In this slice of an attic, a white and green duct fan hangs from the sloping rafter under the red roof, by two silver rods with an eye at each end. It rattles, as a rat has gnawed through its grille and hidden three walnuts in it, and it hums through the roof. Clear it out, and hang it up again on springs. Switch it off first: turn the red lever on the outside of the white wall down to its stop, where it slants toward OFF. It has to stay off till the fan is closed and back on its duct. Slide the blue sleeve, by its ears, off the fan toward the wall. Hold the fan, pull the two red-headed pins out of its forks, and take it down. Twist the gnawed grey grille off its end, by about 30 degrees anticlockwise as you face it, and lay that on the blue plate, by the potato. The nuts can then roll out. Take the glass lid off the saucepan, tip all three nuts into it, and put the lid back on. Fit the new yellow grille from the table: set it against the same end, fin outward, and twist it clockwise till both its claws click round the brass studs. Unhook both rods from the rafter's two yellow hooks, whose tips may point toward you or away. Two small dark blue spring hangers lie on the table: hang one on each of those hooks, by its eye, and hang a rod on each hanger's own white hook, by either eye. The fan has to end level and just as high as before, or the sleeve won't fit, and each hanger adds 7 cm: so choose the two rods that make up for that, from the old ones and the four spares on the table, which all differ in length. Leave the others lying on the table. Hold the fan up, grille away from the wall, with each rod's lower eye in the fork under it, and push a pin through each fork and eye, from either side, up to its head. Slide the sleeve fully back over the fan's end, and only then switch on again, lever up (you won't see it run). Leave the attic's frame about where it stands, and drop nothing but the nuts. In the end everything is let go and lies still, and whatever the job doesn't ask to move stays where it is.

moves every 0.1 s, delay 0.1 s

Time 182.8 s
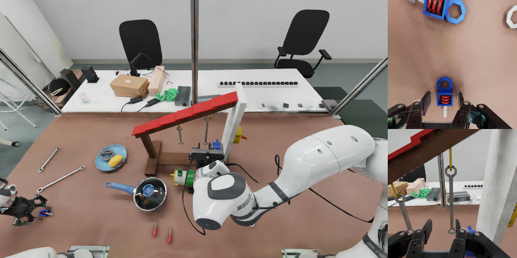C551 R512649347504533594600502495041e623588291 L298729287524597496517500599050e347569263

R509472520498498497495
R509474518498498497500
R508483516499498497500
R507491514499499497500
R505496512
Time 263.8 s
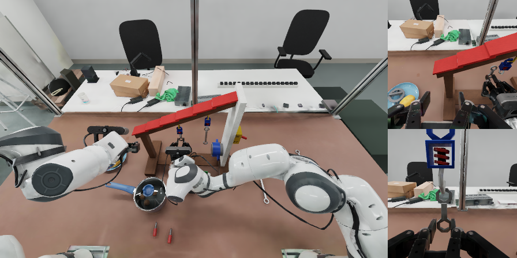C551 R480682377501518598600501499027e582611288 L430637339503570571600500496053e348565211

R508480510510503499490
R509484506508503499490e495496493
R509487502506503499490e496495493
R509488499505503499490
R509488496504503499490
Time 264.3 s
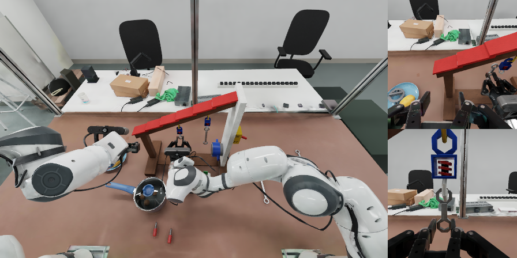C551 R480679377501510599600501499027e581612287 L430637339503570571600500496053e348565211

R510489496503503499490
R512490496503503499490
R513491499502503499490
R514492500502503498490
R515493502502503498490
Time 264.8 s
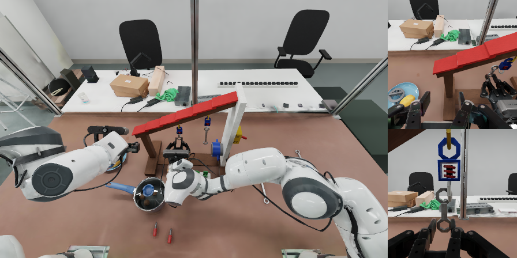C551 R478678375501508600600501499027e579612286 L430637339503570571600500496053e348565211

R515493502502503498490
R515493502502503498490
R515493502501503498490
R514493502501503498490
R513494501
R512495501
R512495501
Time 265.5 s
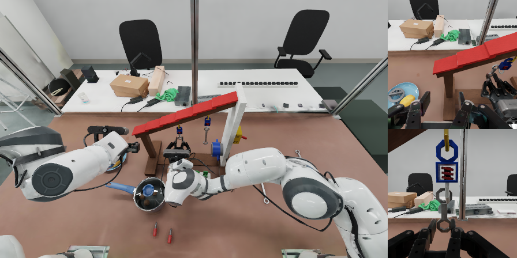C551 R479678375502507600600501498027e579611286 L430637339503570571600500496053e348565211

R511496501
R511496501
R511496501
R511496501
R511496501
R510497500
R508498500
R506499500
R504501500
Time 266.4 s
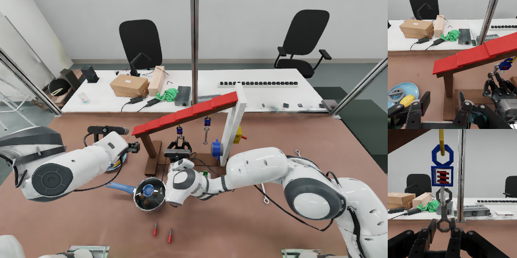C551 R481676375503506600600500497027e580610285 L430637339503570571600500496053e348565211

R504502500
R503502500
R503502501
R503502501
R503502501
R503502501
R503502501
R502501501
hold
